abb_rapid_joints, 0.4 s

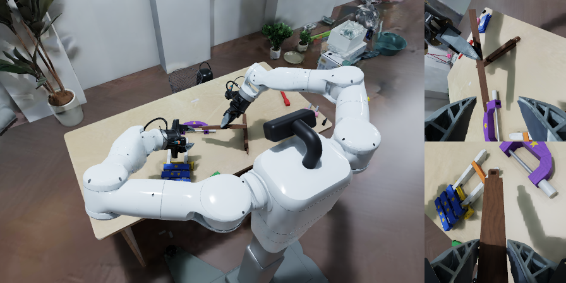R joints -5 -47 -10 -83 122 56 -1, 457 -55 149, 0 59 -81, 42 -74 -53, 28. L joints -10 -28 37 -95 -13 -37 -18, 436 108 178, 17 -83 -54, -59 35 -72, 45. Camera -277 364 1099, 56 -27 -78, -43 -90 0
T_ROB_R: MoveAbsJ [-4.8,-46.7,-9.9,-82.5,121.6,55.8,-0.9], vmax, fine, tool0;
T_ROB_R: g_MoveTo 27.9;
T_ROB_L: MoveAbsJ [-9.6,-28.0,36.7,-95.0,-13.4,-36.7,-17.7], vmax, fine, tool0;
T_ROB_L: g_MoveTo 45.5;

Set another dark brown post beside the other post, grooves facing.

T_ROB_R: MoveAbsJ [-1.6,-54.2,-14.1,-78.3,120.3,57.4,12.6], vmax, fine, tool0;
T_ROB_R: g_MoveTo 0.0;
T_ROB_L: MoveAbsJ [-5.9,-30.1,36.8,-95.2,-26.4,-37.2,-16.9], vmax, fine, tool0;
T_ROB_L: g_MoveTo 45.8;
